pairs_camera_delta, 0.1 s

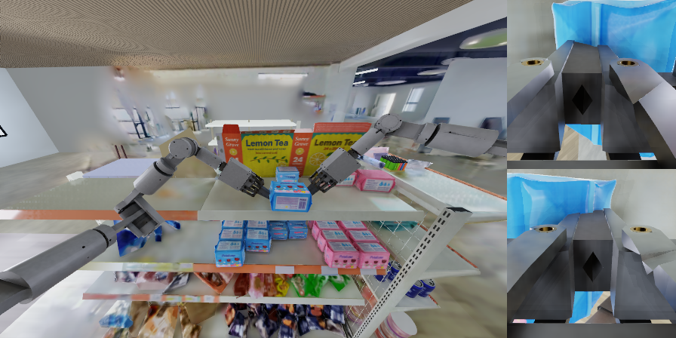R 219 99 573, -61 71 36, 79 56 24, 0. L 59 102 575, 82 53 20, 57 -76 -33, 0. Base. Camera 769, -1 -90 -44

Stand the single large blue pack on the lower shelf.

R: position x=-2 y=+4 z=-11 rotation rx=-0.6 ry=-0.4 rz=+0.8 | L: position x=-2 y=+4 z=-11 rotation rx=-0.4 ry=-0.1 rz=+0.1 | base forward=+0 left=+0 turn_left=+0.0
